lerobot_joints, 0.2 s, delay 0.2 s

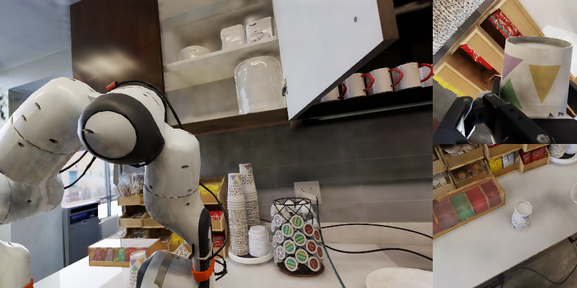R joints -62 55 32 -142 108 115 116, 484 59 104, 81 59 -7, -45 54 -71, 73. Camera 12 -614 469, 71 69 8, 70 -71 -10
{"j1.pos": -62.4, "j2.pos": 54.9, "j3.pos": 32.0, "j4.pos": -141.6, "j5.pos": 108.2, "j6.pos": 115.1, "j7.pos": 115.9, "grip.pos": 83}

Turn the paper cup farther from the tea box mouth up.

{"j1.pos": -64.5, "j2.pos": 62.5, "j3.pos": 31.3, "j4.pos": -137.0, "j5.pos": 102.0, "j6.pos": 114.3, "j7.pos": 154.0, "grip.pos": 82}
